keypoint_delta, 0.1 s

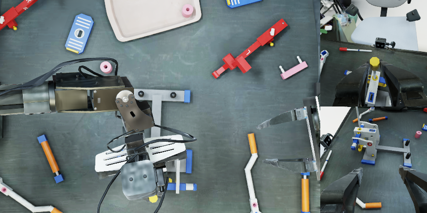R 215 686 -49, -91 39 -15, -16 1 99, 58. L -4 652 -137, 19 52 -83, -97 1 -22, 14. Camera 871, 2 100 3, 100 -2 0

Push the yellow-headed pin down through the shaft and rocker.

R500500500501500496499500505 L500500497512498501484498494
